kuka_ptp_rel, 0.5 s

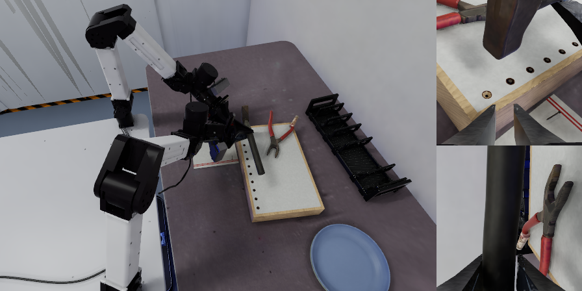R joints 56 121 73 27 60 112, 408 44 133, 98 -8 -20, -19 9 -98, 21. L joints -9 94 38 21 38 12, 373 136 81, 54 -71 -46, -72 -67 18, 12. Camera 209 -374 719, 13 55 -82, 97 -23 0

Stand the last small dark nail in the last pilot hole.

R: PTP_REL {A1 0.24, A2 0.14, A3 1.45, A4 -1.46, A5 0.22, A6 0.18}
R: GRIP(0.0)
L: PTP_REL {A1 -2.77, A2 -6.56, A3 1.52, A4 -14.27, A5 -10.45, A6 -16.30}
